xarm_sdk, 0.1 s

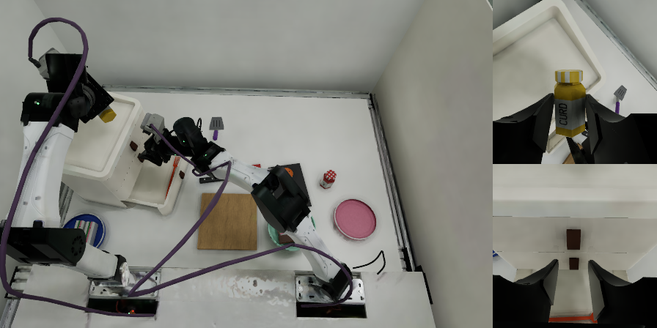R 367 266 183, 17 97 -17, 99 -17 0, 37. L 406 353 347, 69 37 -62, 64 -72 28, 40. Camera -89 -42 963, 47 0 -88, 3 -100 2
right.set_servo_cartesian([366.9, 265.8, 182.7, -179.4, -80.1, 79.7])
right.set_gripper_position(350)
left.set_servo_cartesian([405.5, 353.4, 347.2, 155.9, -47.0, 59.6])
left.set_gripper_position(375)

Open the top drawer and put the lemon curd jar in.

right.set_servo_cartesian([368.0, 279.5, 178.7, -178.2, -78.5, 78.0])
right.set_gripper_position(360)
left.set_servo_cartesian([405.6, 353.4, 347.2, 155.8, -47.0, 59.6])
left.set_gripper_position(265)
